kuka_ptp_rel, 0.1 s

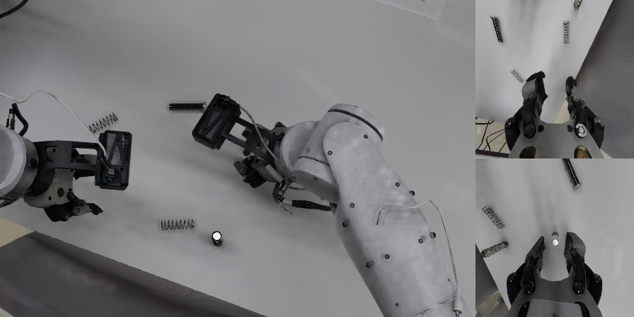R joints -32 -78 26 -62 -47 -36 55, 473 43 52, 8 49 -87, 99 -17 0, 39. L joints 54 -22 -39 -116 35 -28 -52, 333 223 116, 15 -37 -91, -94 -33 -2, 38. Camera 237 -25 926, 25 9 -96, 34 -94 0

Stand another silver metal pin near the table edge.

R: PTP_REL {A1 -0.03, A2 -0.09, A3 -0.08, A4 0.22, A5 -0.18, A6 -0.05, A7 -0.25}
R: GRIP(24.2)
L: GRIP(37.8)
